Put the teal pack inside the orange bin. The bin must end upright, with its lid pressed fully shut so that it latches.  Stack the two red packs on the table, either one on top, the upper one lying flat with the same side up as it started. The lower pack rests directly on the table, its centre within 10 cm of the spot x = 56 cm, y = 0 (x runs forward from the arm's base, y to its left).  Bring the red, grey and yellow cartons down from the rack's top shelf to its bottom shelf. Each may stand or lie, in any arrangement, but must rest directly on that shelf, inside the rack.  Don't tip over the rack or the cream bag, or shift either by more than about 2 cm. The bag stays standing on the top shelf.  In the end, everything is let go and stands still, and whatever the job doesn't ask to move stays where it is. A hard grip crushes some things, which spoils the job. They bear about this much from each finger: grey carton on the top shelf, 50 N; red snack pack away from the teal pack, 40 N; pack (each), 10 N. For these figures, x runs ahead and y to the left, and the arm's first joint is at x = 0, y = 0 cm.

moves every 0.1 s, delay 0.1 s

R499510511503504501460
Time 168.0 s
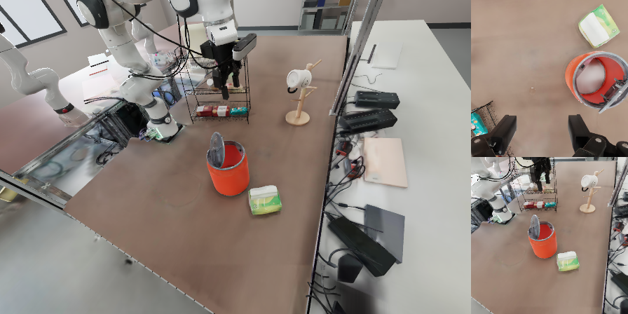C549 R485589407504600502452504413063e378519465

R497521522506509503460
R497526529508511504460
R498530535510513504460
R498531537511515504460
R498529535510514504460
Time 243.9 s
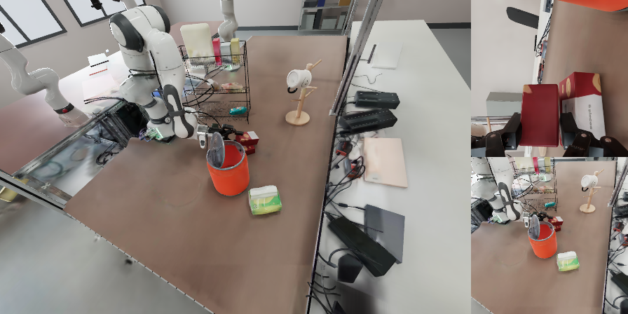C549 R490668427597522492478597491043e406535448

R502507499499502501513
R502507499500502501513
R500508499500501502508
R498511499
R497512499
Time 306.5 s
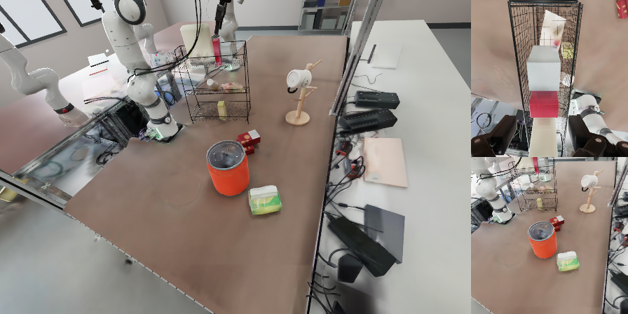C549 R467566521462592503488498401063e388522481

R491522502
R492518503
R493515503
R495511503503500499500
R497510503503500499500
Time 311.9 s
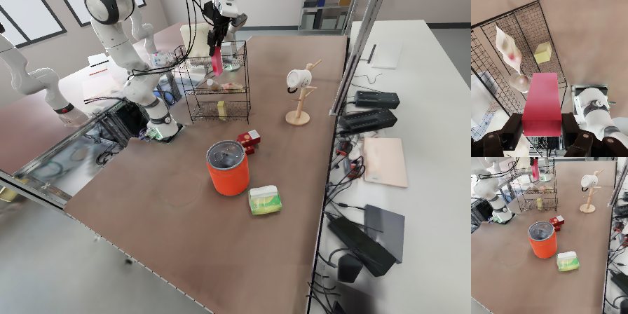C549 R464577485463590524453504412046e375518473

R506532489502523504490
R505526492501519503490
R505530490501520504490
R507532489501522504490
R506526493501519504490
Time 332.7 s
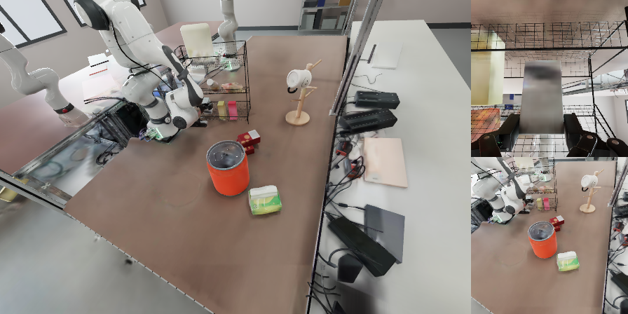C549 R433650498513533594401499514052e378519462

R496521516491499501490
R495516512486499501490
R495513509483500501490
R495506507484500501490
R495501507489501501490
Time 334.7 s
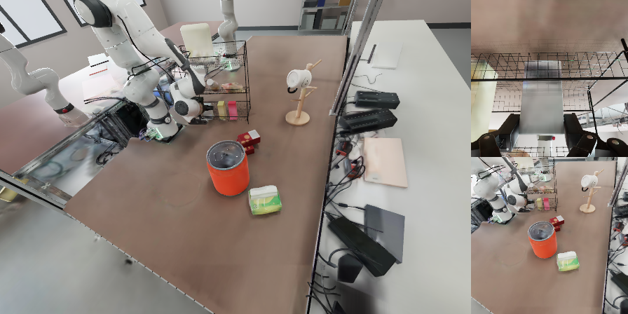C549 R432663503510556582401499513052e372518468

hold
hold
R500501499500500500514
R500501499500500500512
R500501499500500500512
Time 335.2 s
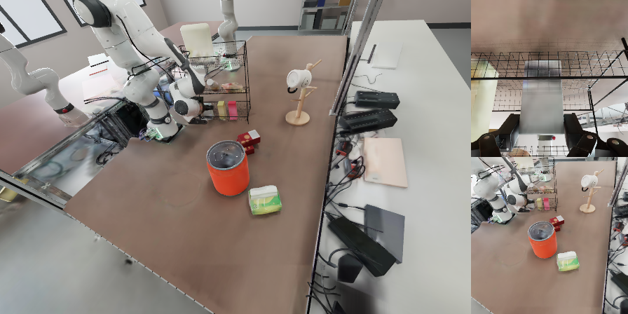C549 R432663503510556582401499513054e371518468

R500501500500500500507
hold
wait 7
R498489480
R497477461
R501464444499500500500
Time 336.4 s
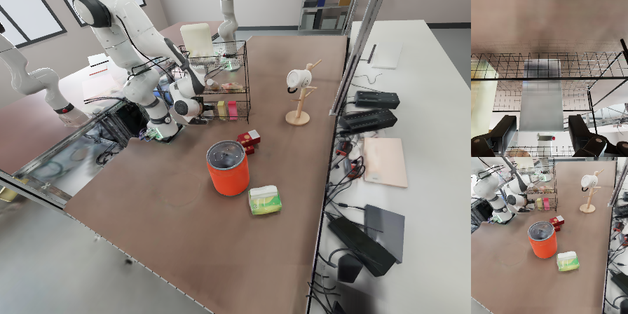C549 R431663501510557582401499512064e370518468

R507452438499501499500
R511446439498501499500
R511445441497500500500
R510446442497499501500
R509448442497499502500
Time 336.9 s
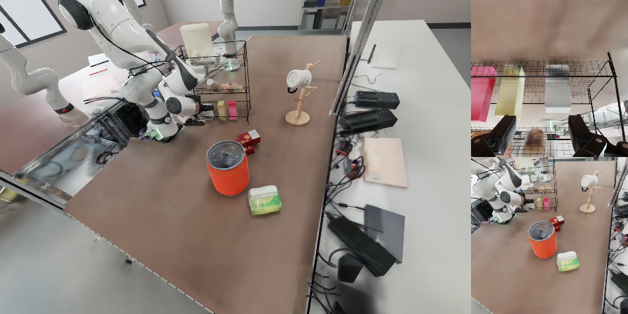C549 R436648479512560579401502514064e359517468

R503463458498499503500
R498478475500498503500
R493490490501498503500
R491496496501497503500
R490497497501497503500
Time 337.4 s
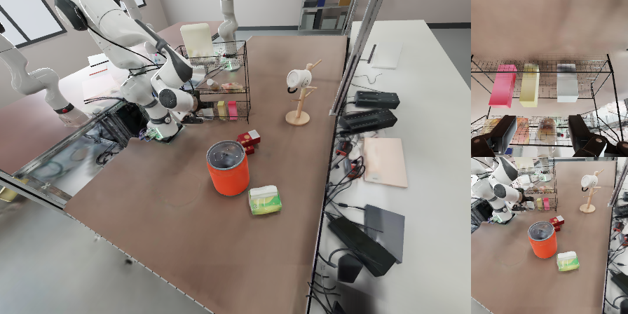C549 R439638467514562577401503515064e355518469

R491497497501498503500
R494497496501499503500
R497497496
R499498497
hold
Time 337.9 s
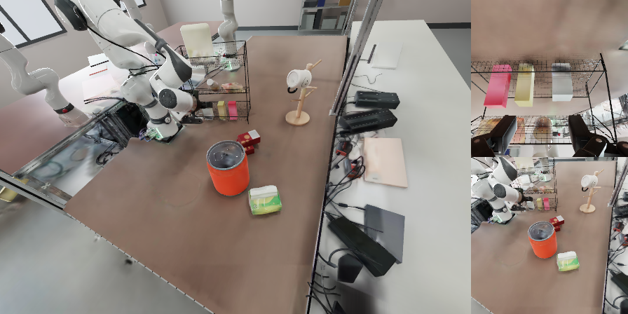C549 R437637466511562578401500514064e355518469

hold
hold
hold
hold
hold
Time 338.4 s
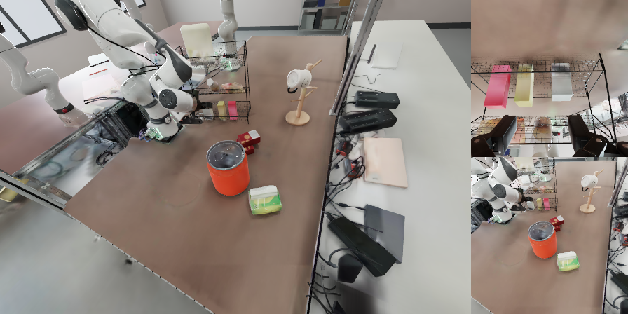C549 R437637466510562578401499514064e355518469

hold
hold
hold
hold
hold
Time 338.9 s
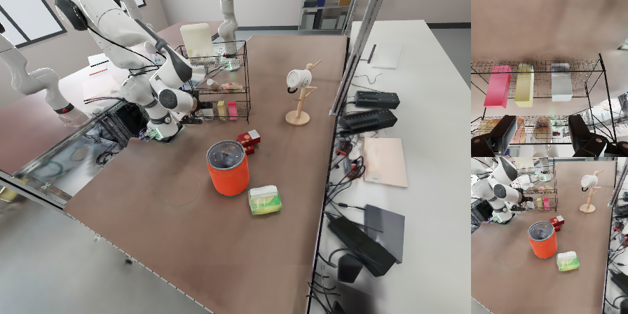C549 R437637466510562578401499514064e355518469

hold
hold
hold
hold
hold
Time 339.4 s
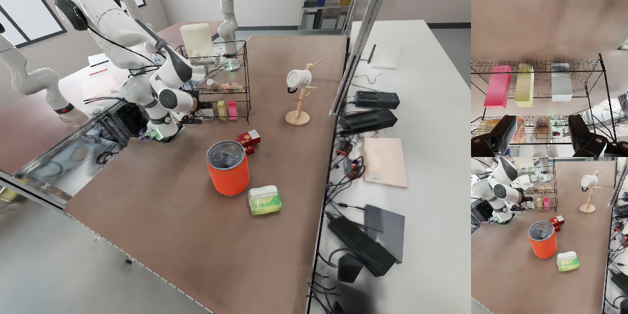C549 R437637466510562578401499514064e355518469

hold
hold
hold
hold
hold
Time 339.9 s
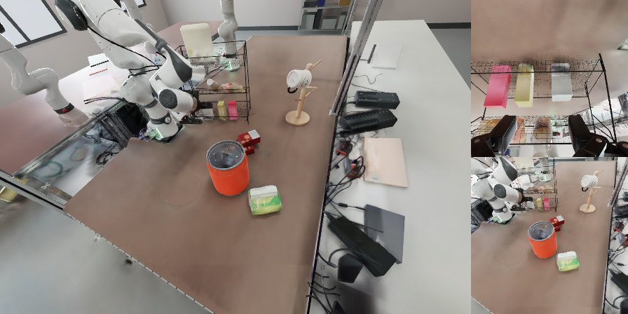C549 R437637466510562578401499514064e355518469

done
